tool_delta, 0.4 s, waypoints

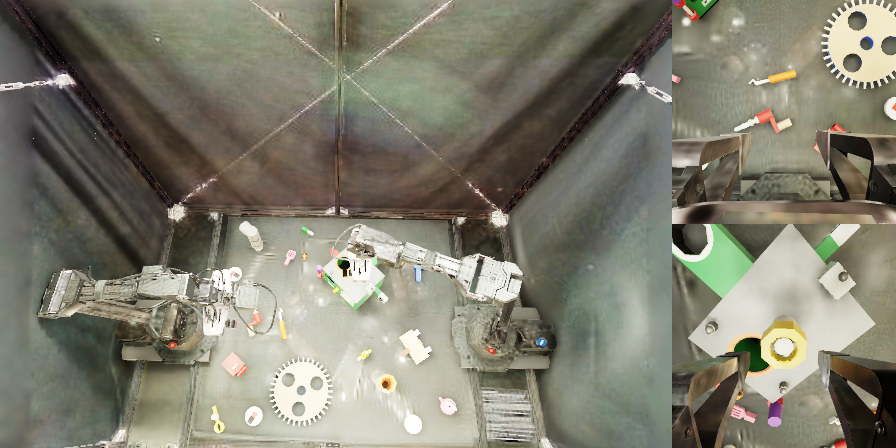R 67 1079 394, -1 100 1, -2 1 -100, 51. L -249 977 233, 29 96 0, -1 0 -100, 51. Camera 1250, 1 90 44, 100 -1 0

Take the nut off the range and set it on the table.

R499500518500501501499 L500500500500500500499
